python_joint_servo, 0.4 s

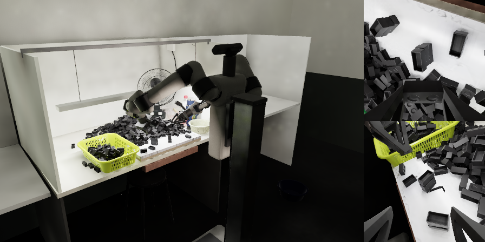R joints -48 47 -74 -86 61 -4 -33, 464 -42 136, 25 87 -43, 89 -38 -26, 68. L joints -42 45 -47 -81 -51 -50 -34, 483 140 119, 15 -46 -87, -23 84 -49, 41. Camera -848 990 753, 72 -60 -34, -64 -77 0
right.servo_j([-0.844, 0.813, -1.298, -1.500, 1.058, -0.078, -0.582])
right.gripper.move(0.068)
left.servo_j([-0.740, 0.788, -0.817, -1.416, -0.886, -0.880, -0.593])
left.gripper.move(0.041)

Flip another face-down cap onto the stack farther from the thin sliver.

right.servo_j([-0.713, 0.850, -1.179, -1.413, 1.172, -0.253, -0.947])
right.gripper.move(0.069)
left.servo_j([-0.682, 0.833, -0.786, -1.456, -0.713, -0.936, -0.442])
left.gripper.move(0.036)
